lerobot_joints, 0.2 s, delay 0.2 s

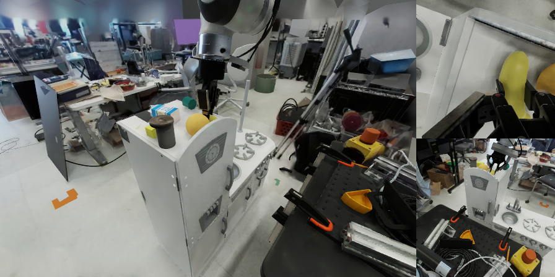R joints -2 36 10 -97 10 126 -25, 647 136 123, -12 23 -97, -43 87 26, 28. Camera 312 462 367, 59 -58 -57, -70 -71 0
{"j1.pos": -1.5, "j2.pos": 35.5, "j3.pos": 10.4, "j4.pos": -96.5, "j5.pos": 9.8, "j6.pos": 126.4, "j7.pos": -24.9, "grip.pos": 31}

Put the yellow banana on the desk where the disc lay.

{"j1.pos": -2.3, "j2.pos": 33.4, "j3.pos": 10.6, "j4.pos": -95.0, "j5.pos": 9.6, "j6.pos": 122.7, "j7.pos": -24.7, "grip.pos": 0}
